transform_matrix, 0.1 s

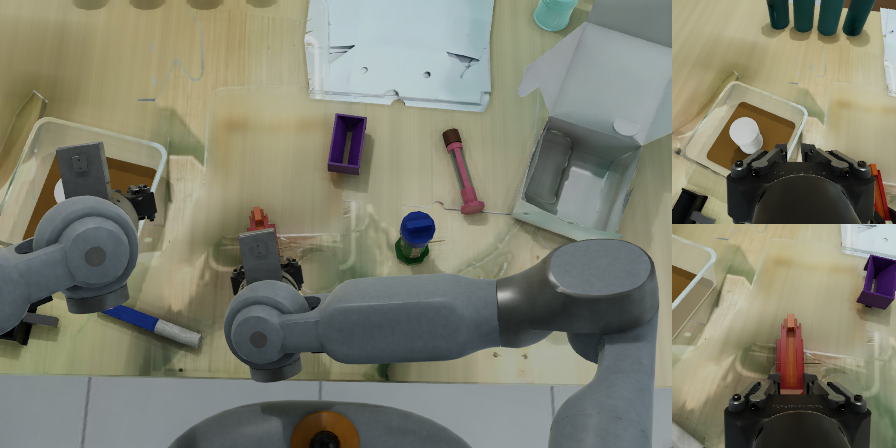R 437 91 53, 49 11 -87, 21 -98 -1, 26. L 475 255 215, 50 11 -86, 20 -98 -1, 17. Camera 91 -19 1251, 32 1 -95, 3 -100 0
right matrix: 0.849 0.209 0.485 0.437 0.178 -0.978 0.109 0.091 0.497 -0.006 -0.868 0.053; gripper: 0.026
left matrix: 0.839 0.202 0.505 0.475 0.168 -0.979 0.113 0.255 0.517 -0.010 -0.856 0.215; gripper: 0.017

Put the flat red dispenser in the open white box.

right matrix: 0.844 0.241 0.479 0.436 0.205 -0.971 0.127 0.089 0.496 -0.009 -0.868 0.065; gripper: 0.000
left matrix: 0.839 0.203 0.505 0.475 0.168 -0.979 0.114 0.256 0.518 -0.010 -0.856 0.215; gripper: 0.016
